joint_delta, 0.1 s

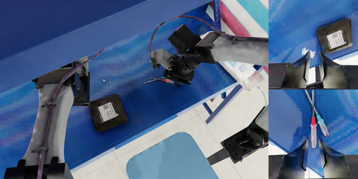R joints 18 97 57 -32 -12 -33, 301 -191 23, 21 30 -93, 80 -60 -1, 28. L joints -23 105 86 -52 2 6, 352 156 107, 29 -16 -94, -49 -87 0, 23. Camera 14 144 841, 37 -20 -91, -47 -88 0

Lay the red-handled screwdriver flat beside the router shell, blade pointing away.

R501522500515500497501 L500500500500500500501
